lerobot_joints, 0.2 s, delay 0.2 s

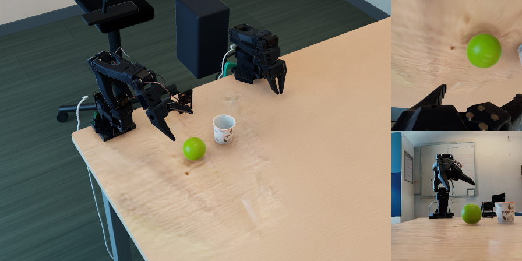R joints -17 -36 37 53 93, 203 68 112, 56 17 -81, -29 96 0, 79. Camera 1017 -431 998, -61 42 -68, 56 83 0
{"j1.pos": -17.1, "j2.pos": -36.5, "j3.pos": 36.8, "j4.pos": 52.7, "j5.pos": 92.7, "grip.pos": 69}

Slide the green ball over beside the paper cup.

{"done": true}
